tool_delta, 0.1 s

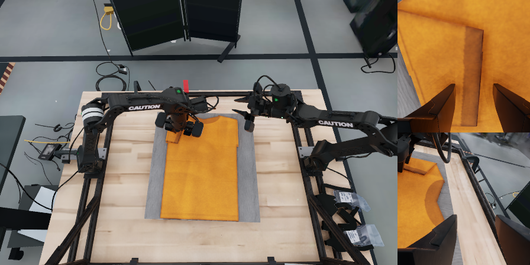R 142 740 455, -85 38 36, 24 -33 91, 34. L -85 831 380, -4 100 -1, 96 4 -26, 33. Camera 926, -1 91 42, 100 1 0

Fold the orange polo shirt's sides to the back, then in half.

R500500500500500500501 L500500500500500500496
